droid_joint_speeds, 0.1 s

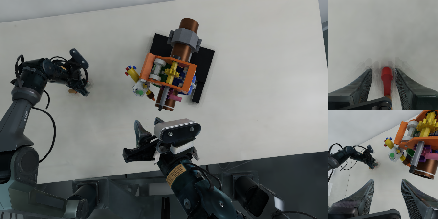R joints 59 86 -72 -23 37 79, 271 26 298, 61 46 -64, 7 -84 -54, 50. L joints 2 130 -92 -5 54 57, 448 315 23, 7 -5 -100, -77 -64 -3, 44. Camera 296 -17 696, 2 1 -100, -5 -100 -1

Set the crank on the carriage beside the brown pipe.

[0.00, 0.00, 0.00, 0.00, 0.00, 0.00, 0.50, 0.00, 0.01, -0.01, 0.00, 0.02, 0.05, 1.00]
